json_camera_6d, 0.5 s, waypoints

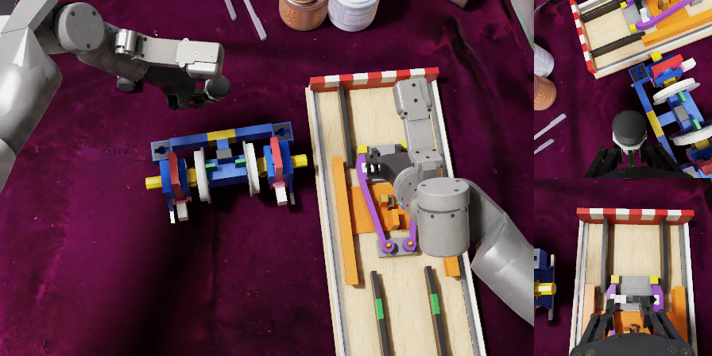R 180 -37 1051, -9 -32 94, 99 -15 5, 29. L -83 -129 1036, 62 19 76, -15 98 -13, 18. Camera 1113, 0 -32 -95
{"right": {"position": [0.180, -0.037, 1.051], "rotation": [-0.125, -0.935, -0.333, 0.988, -0.149, 0.047], "gripper": 0.029}, "left": {"position": [-0.083, -0.129, 1.036], "rotation": [0.769, 0.030, -0.639, -0.146, 0.981, -0.129], "gripper": 0.018}}

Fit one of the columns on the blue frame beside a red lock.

{"right": {"position": [0.180, -0.038, 1.051], "rotation": [-0.125, -0.935, -0.333, 0.988, -0.149, 0.047], "gripper": 0.030}, "left": {"position": [0.011, -0.105, 1.031], "rotation": [0.542, -0.306, -0.783, 0.122, 0.950, -0.287], "gripper": 0.000}}
